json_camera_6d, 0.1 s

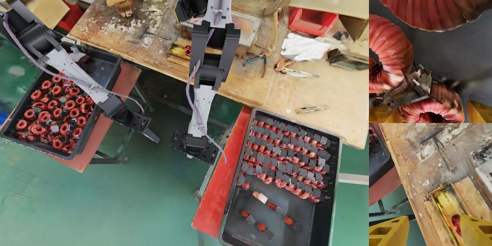R -1 -404 557, -58 -10 81, 73 -51 46, 46. L -580 -266 820, -8 28 96, 95 31 -1, 55. Camera 654, -1 -26 -96
{"right": {"position": [-0.001, -0.404, 0.557], "rotation": [-0.372, -0.853, -0.367, 0.727, -0.514, 0.456], "gripper": 0.046}, "left": {"position": [-0.580, -0.266, 0.820], "rotation": [0.294, -0.910, 0.291, 0.952, 0.305, -0.007], "gripper": 0.055}}

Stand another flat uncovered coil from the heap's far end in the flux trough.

{"right": {"position": [-0.057, -0.423, 0.535], "rotation": [-0.053, -0.975, -0.216, 0.719, -0.187, 0.669], "gripper": 0.046}, "left": {"position": [-0.578, -0.267, 0.820], "rotation": [0.294, -0.909, 0.294, 0.952, 0.306, -0.007], "gripper": 0.054}}
